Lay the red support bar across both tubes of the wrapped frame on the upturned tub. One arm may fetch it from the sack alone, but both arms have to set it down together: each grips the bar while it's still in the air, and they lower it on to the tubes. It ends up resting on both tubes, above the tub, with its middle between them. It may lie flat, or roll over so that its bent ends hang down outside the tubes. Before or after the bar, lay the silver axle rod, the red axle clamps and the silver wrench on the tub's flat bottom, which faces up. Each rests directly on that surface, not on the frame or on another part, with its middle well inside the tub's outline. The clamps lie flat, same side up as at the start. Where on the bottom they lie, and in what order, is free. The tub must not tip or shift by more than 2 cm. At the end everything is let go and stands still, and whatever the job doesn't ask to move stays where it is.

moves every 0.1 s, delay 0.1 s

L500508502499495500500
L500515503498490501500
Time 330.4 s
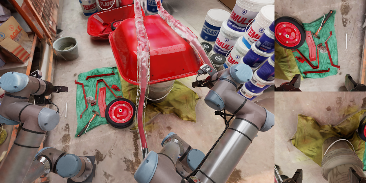C556 R595671376495588547400498493087 L387671366498588547400501495087

L499530506496481502500
L499543509495473503500
L499554511494465505500
L499562512494460506500
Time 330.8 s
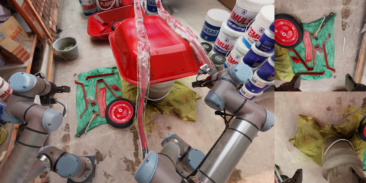C556 R595671376495588547400498493087 L387679367489590543403499478087

L500567512494456508487
L500570512495454509487
L500571512495453510475
L500572512496453510475
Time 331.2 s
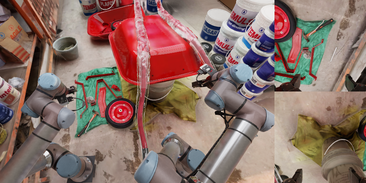C556 R595671376495588547400498493087 L387695370470590530417491444077

L501572511497452511474
L501572511497452512476
L502572510498452513474
L502572509498452513476
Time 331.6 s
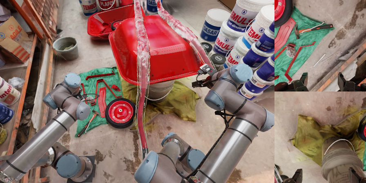C556 R595671376495588547400498493087 L387713373453588511447483417053

L503571510499452513475
L503571509499453514477
L503572509499452514481
L503572509499453514483
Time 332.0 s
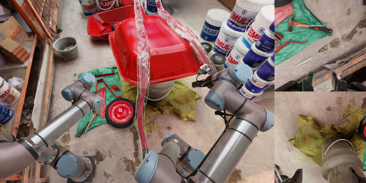C556 R595671376495588547400498493087 L388727375445583492480478404034

L503572509499452515492
L504572509500453515494
L504572509500453516500
L504572509500453516500
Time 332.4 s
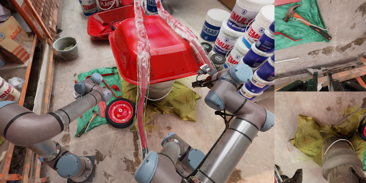C556 R595671376495588547400498493087 L389745377443576469522477405022

L505572509500453516500
L505572509500453516500
L505572509500453516500
L505573509500453516500
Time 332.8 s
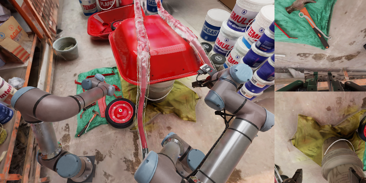C556 R595671376495588547400498493087 L390764380451568445563484424022

L505570509499454516500
L505568509499456516500
L505558508499462513500
L504549507499468511500
